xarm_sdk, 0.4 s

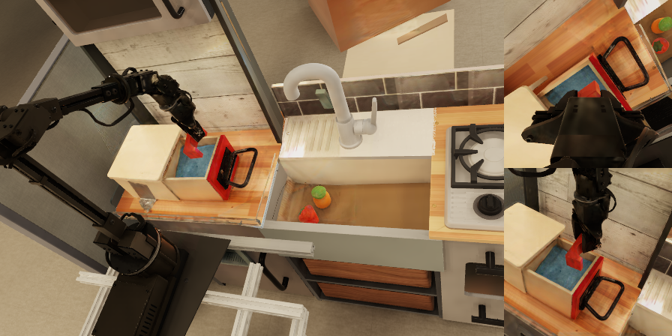R 265 -11 285, 9 -2 -100, -55 -84 -4, 28. Camera -187 -506 838, 49 45 -75, 27 -89 -36
arm.set_servo_cartesian([265.1, -11.3, 285.4, -177.8, -5.0, -33.3])
arm.set_gripper_position(473)

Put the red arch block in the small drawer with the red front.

arm.set_servo_cartesian([250.9, 17.6, 240.8, -181.6, 1.5, -38.4])
arm.set_gripper_position(0)
